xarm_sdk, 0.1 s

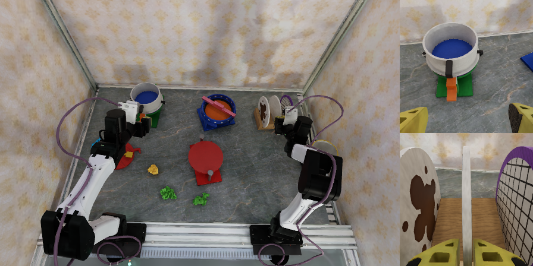R 491 -369 108, 90 11 -42, 12 -99 1, 6. L 394 246 229, 84 -13 -52, -15 -99 0, 68. Camera -108 11 995, 50 -1 -87, 1 -100 2
right.set_servo_cartesian([490.8, -368.9, 107.8, 179.0, -65.2, 7.7])
right.set_gripper_position(53)
left.set_servo_cartesian([394.5, 246.1, 229.0, 179.6, -58.4, -8.1])
left.set_gripper_position(627)

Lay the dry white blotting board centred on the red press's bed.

right.set_servo_cartesian([489.8, -368.9, 117.2, 179.0, -65.2, 7.7])
right.set_gripper_position(0)
left.set_servo_cartesian([394.4, 246.1, 228.9, 179.7, -58.4, -8.0])
left.set_gripper_position(636)
